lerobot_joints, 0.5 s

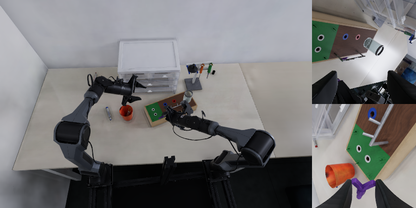R joints 36 78 -33 55 3 29, 252 -53 142, 52 52 -68, -42 -53 -74, 27. L joints -14 95 -68 -58 58 -22, 346 75 232, 20 -76 -61, 57 -42 71, 60. Camera -159 30 990, 50 -3 -87, -5 -100 1
{"right_j1.pos": 35.7, "right_j2.pos": 78.4, "right_j3.pos": -32.8, "right_j4.pos": 55.0, "right_j5.pos": 2.5, "right_j6.pos": 29.1, "right_grip.pos": 27, "left_j1.pos": -13.7, "left_j2.pos": 95.1, "left_j3.pos": -68.5, "left_j4.pos": -58.2, "left_j5.pos": 57.7, "left_j6.pos": -22.0, "left_grip.pos": 61}

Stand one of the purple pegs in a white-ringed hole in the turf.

{"right_j1.pos": 42.9, "right_j2.pos": 83.5, "right_j3.pos": -34.4, "right_j4.pos": 64.3, "right_j5.pos": -12.0, "right_j6.pos": -0.6, "right_grip.pos": 23, "left_j1.pos": -13.7, "left_j2.pos": 95.1, "left_j3.pos": -68.5, "left_j4.pos": -58.2, "left_j5.pos": 57.7, "left_j6.pos": -22.0, "left_grip.pos": 61}
